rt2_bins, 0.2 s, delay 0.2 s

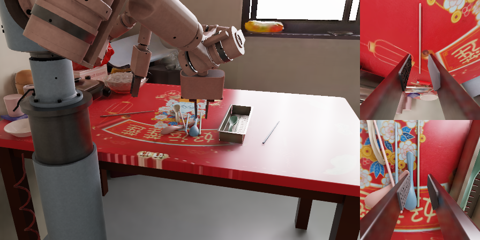R 506 65 54, 17 26 -95, 84 -55 0, 30. L 339 322 95, -23 6 -97, -20 -98 -1, 29. Camera -105 -867 493, 45 81 -38, 87 -49 0

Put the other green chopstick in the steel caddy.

0 130 127 123 128 128 128 217 128 128 128 128 128 128 163
